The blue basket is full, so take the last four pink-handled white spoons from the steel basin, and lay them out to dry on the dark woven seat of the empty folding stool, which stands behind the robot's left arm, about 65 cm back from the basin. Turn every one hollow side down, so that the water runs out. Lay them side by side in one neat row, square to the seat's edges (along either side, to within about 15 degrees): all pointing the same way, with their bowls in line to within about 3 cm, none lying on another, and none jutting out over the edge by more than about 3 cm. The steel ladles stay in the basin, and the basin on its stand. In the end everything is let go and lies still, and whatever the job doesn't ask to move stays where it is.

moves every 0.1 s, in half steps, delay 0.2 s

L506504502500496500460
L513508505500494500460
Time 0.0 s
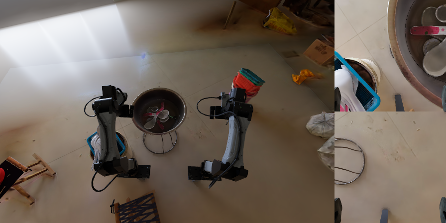C559 R577671350501589546600500496098 L439673354502590544600501494098

L526514511502484501461
L538518518504478501481
L549520524506470500490
L552520527508462501500
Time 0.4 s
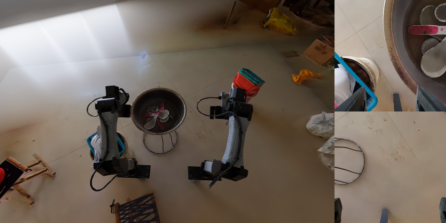C559 R577671350501589546600500496098 L443675355501591542600501496045

L552520532510456502500
L553522536512454502500
L550528539510454502500
L551532540508454501500
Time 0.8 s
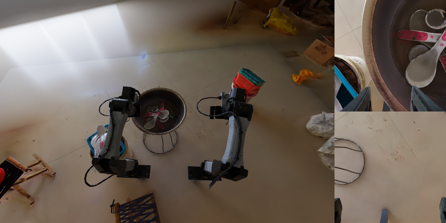C559 R577671350501589546600500496098 L454680358496590543600502506040

L550532539508454501500
L552530538509456503500
L552528538509456503500
L554522539512456502500
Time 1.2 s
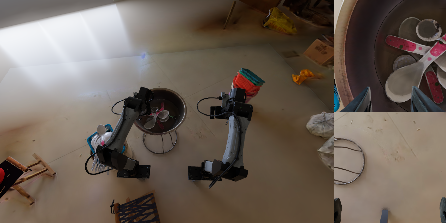C559 R577671350501589546600500496098 L465686363488590542597503522040

L553514541515456501500
L551512540515458501500
L547512536512458502500
L542514530509460503500
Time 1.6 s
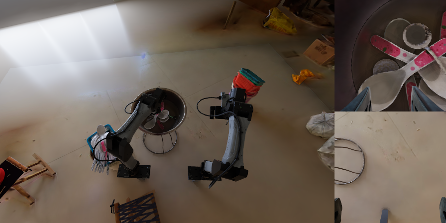C559 R577671350501589546600500496098 L476693368480589540592504538040

L534514523509462505500
L526512516506466506500
L517508511506468506500
L512506509504472508500
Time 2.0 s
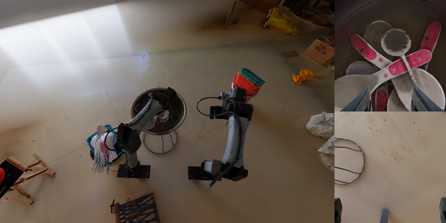C559 R577671350501589546600500496098 L486697374474588540585501553040

L507504505504474508500
L504504501501478509500
L500504500501478509500
L500504500500480511500
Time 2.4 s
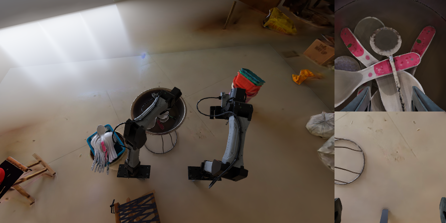C559 R577671350501589546600500496098 L491699377470587539578499562040

L498504499500480511500
L497504497500480511500
L493504495500478511500
L493502495500478511500
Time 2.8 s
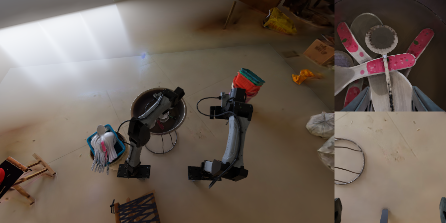C559 R577671350501589546600500496098 L493700379467587537572498569040

L489502494500482513500
L488502493498484512500
L484500490498490512500
L484496490498492512500
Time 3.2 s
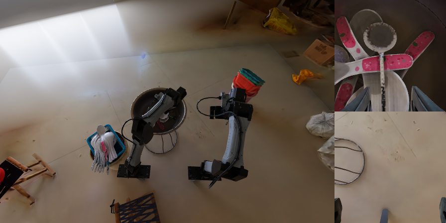C559 R577671350501589546600500496098 L495701380463586535566497576040

L484496490498496512500
L486496491498498512500
L488496493498498512500
L489498494497500509500
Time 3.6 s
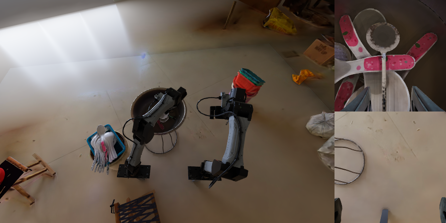C559 R577671350501589546600500496098 L494701379462586534563497578040

L491500497497500508500
L493500495
hold
hold
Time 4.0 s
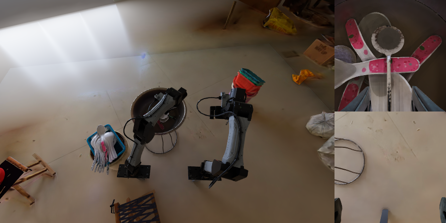C559 R577671350501589546600500496098 L493701379458585533563501578040

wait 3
L499510504
L496518505
L490532509
L485542512
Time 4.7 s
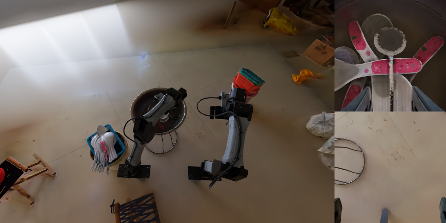C559 R577671350501589546600500496098 L493701378457584533563502578040

L486536514501500496500
L485524518505500493500
L486512521507500492500
L487508519505502491500
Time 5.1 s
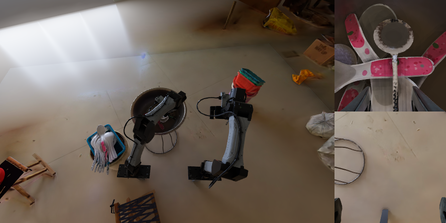C559 R577671350501589546600500496098 L491709378455584530562506578040

L488500515507502492500
L489496513507502492500
L490496511505502493500
L490494511505502493500
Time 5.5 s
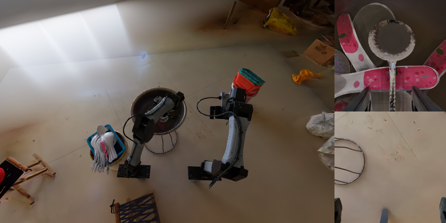C559 R577671350501589546600500496098 L490714380455584530562505578040

L490496511505502493500
L488500509505502493500
L488498509505502493500
L491498507503502492500
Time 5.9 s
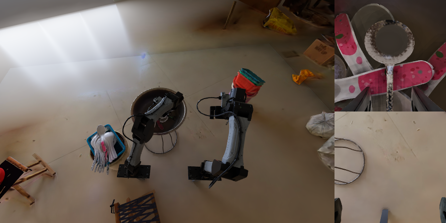C559 R577671350501589546600500496098 L489715381456584531562505578040

L491496507502500494500
L491496507502500494500
L491496507502500494500
L491496507502500494500
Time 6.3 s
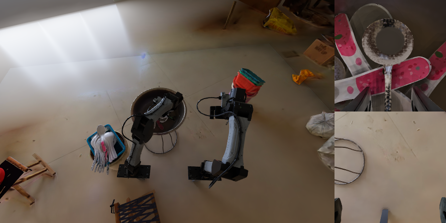C559 R577671350501589546600500496098 L489715381456584531563504578040

L491496507502500494500
L491496507502500494500
L494496504
L503496499
L510494497
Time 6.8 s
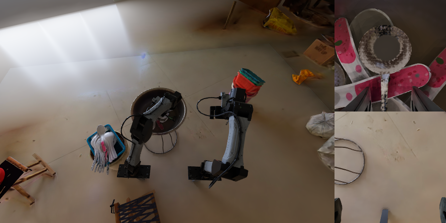C559 R577671350501589546600500496098 L487715383457584531563503578040

L510494497
L508494496
L505494498
L501494498
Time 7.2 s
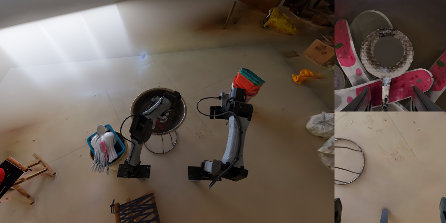C559 R577671350501589546600500496098 L487715383458585532563502578040

L501496498
hold
hold
hold
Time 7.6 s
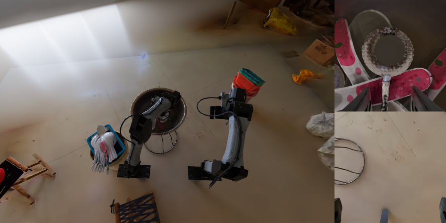C559 R577671350501589546600500496098 L487715383458585532563501578040

L501498498500500500460
L501498498500500500460
L503500503502500501483
L503500503502498501490
L501500503502498501490
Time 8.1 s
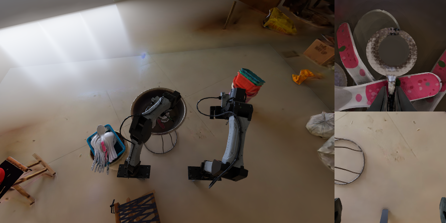C559 R577671350501589546600500496098 L486715382458585531563502578010

L501498504502500501490
L499488504500498494490
L495478502500496489490
L498456495496492477490
L501436485493490466490
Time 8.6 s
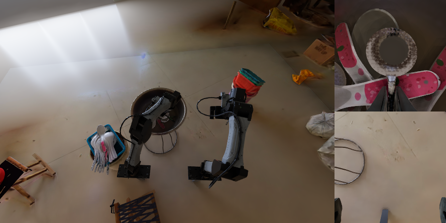C559 R577671350501589546600500496098 L487714382459585532563502578010

L510418472490486456490
L522416457488484451490
L540426442484486450490
L550442433480486448490
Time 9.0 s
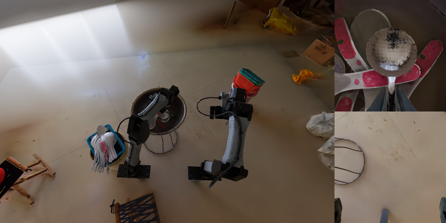C559 R577671350501589546600500496098 L489705382473591531559491580010

L558456429478486449490
L564462430478484449490
L572470430482484451490
L580474431484486450490
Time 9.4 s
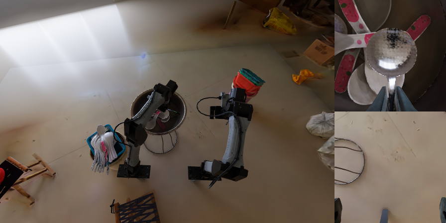C559 R577671350501589546600500496098 L496694375494597525550481584010

L581494436486488457490
L580512444486488461490
L575538463489490471490
L568554476493492478490
